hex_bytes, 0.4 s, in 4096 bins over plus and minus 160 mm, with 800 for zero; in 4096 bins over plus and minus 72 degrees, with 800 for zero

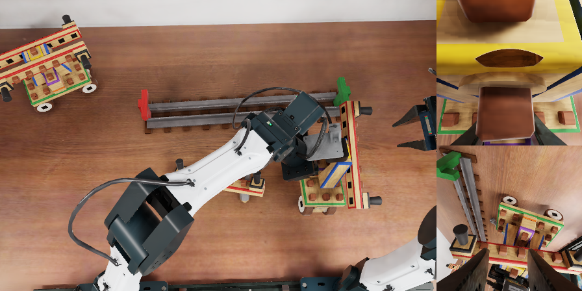R 364 669 275, -46 88 12, 16 21 -96, 38. L 202 762 240, 59 81 -3, 5 -8 -100, 31. Camera 898, -1 94 35, 100 1 0

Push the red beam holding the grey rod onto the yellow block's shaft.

80080080080080080095C9059B63A68E37A36ABFFF
